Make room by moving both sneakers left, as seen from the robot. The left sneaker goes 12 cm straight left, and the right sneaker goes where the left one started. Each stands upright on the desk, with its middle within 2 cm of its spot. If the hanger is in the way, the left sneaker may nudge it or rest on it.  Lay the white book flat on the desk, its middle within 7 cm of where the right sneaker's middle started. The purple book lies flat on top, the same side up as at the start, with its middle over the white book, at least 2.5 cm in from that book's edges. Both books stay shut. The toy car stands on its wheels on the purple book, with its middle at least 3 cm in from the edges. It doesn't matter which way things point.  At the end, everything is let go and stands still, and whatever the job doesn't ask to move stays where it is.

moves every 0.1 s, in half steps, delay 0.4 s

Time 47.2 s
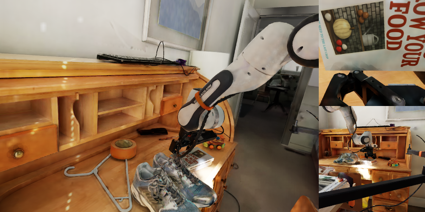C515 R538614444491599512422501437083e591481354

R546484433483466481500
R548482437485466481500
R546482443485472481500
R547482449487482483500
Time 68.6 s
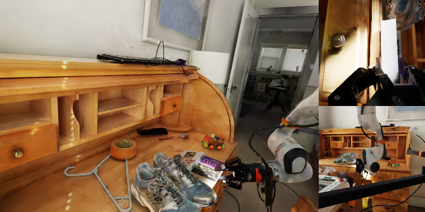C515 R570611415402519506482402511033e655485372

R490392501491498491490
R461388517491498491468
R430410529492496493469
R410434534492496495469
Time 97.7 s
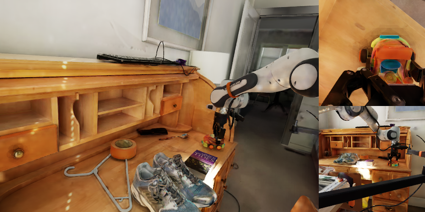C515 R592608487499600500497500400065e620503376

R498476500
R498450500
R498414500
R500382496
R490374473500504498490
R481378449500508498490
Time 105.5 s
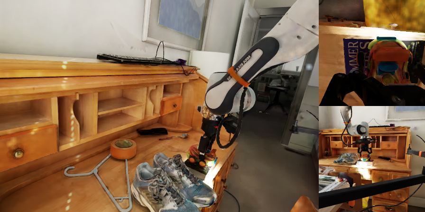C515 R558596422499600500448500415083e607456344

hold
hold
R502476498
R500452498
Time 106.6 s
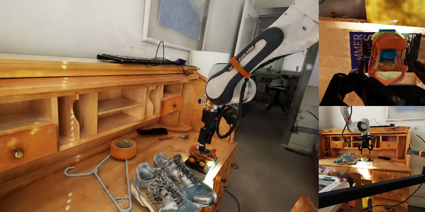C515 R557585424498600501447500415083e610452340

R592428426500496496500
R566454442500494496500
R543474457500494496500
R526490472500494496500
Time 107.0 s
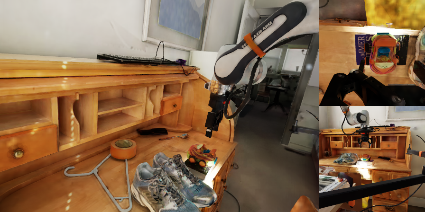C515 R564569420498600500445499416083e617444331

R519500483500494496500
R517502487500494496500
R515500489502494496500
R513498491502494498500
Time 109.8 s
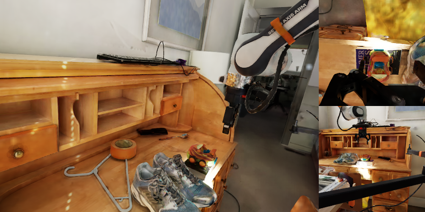C515 R572564412499600501448500415083e625439321

hold
hold
hold
hold
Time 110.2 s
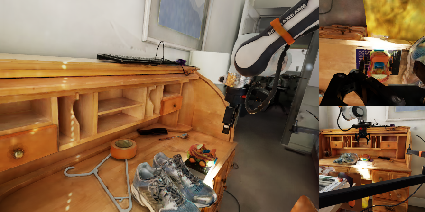C515 R572564412499600501448500415083e625439321

done
